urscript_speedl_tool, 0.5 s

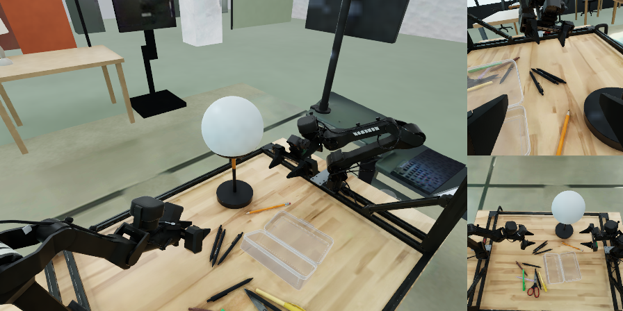R 162 554 699, -75 24 -61, -60 13 79, 80. L -106 617 507, 66 44 60, -74 32 59, 80. Camera 714, 0 57 82, 100 0 0

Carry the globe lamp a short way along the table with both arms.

speedl(in_tool([-0.055, 0.196, -0.020, 0.00, 0.05, -0.12]), a=5) # right
rq_move(0) # right
speedl(in_tool([-0.102, 0.133, 0.169, 0.19, -0.34, 0.45]), a=5) # left
rq_move(0) # left
